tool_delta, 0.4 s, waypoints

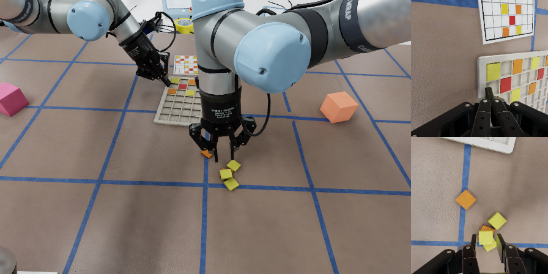R 56 441 342, 12 98 -13, 99 -11 9, 32. L -105 479 659, 54 84 -5, 83 -55 -9, 0. Camera 500, 3 75 67, 100 -3 0

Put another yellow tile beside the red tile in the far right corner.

R471501506498498498501 L499498502500499500501
